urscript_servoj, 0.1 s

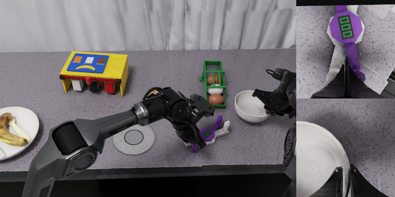R joints -18 93 -71 4 47 14, 383 -405 68, 43 -11 -90, -52 -84 -15, 9. L joints -56 120 -107 -1 58 1, 283 -137 45, 23 -35 -91, -83 -55 1, 0. Camera -251 0 726, 72 0 -69, 0 -100 0
servoj([-0.3086, 1.6163, -1.2437, 0.0631, 0.8288, 0.2524]) # right
rq_move(233) # right
servoj([-0.9777, 2.0894, -1.8748, -0.0162, 1.0068, 0.0186]) # left
rq_move(255) # left

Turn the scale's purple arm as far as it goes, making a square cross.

rq_move(255) # right
servoj([-0.9785, 2.0861, -1.8569, -0.0172, 1.0001, 0.0181]) # left
